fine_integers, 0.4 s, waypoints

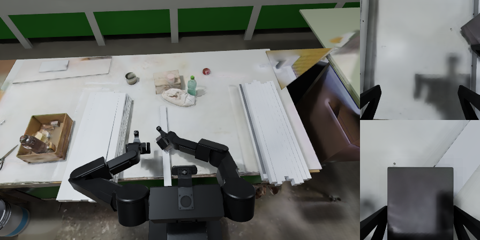R 484 115 32, 33 28 -90, 65 -76 0, 79. L 390 264 122, 38 2 -92, 5 -100 0, 97. Camera -156 16 1273, 55 -1 -84, -4 -100 -2
48391,11501,3248,-27415,-10197,-6196,7949,39019,26351,12208,-30709,-774,-6083,9707

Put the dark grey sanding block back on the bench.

48439,11473,3178,-27443,-10180,-6182,7427,39030,26344,12204,-30708,-774,-6086,9743
